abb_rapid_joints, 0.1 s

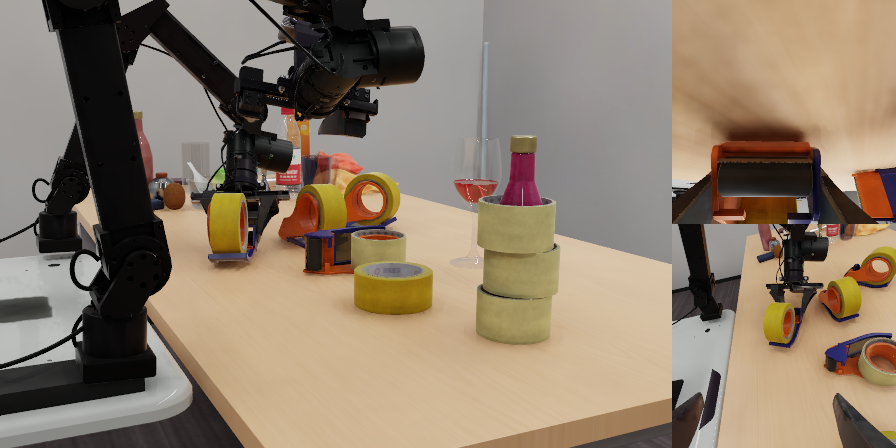R joints 0 78 68 -72 -66 -73, 243 -147 239, 3 92 -39, 97 -11 -19, 87. L joints -3 109 68 -60 32 -62, 283 199 27, -22 -52 -83, 90 -43 4, 60. Camera -103 -1048 288, 41 89 -18, 91 -42 0
T_ROB_R: MoveAbsJ [-0.3,78.4,67.8,-71.9,-66.3,-73.1], vmax, fine, tool0;
T_ROB_R: g_MoveTo 87.0;
T_ROB_L: MoveAbsJ [-2.8,109.4,67.9,-59.8,31.9,-62.1], vmax, fine, tool0;
T_ROB_L: g_MoveTo 60.0;

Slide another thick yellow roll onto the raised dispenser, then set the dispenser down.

T_ROB_R: g_MoveTo 87.8;
T_ROB_L: MoveAbsJ [-3.0,109.9,67.3,-62.0,31.1,-61.5], vmax, fine, tool0;
T_ROB_L: g_MoveTo 19.4;
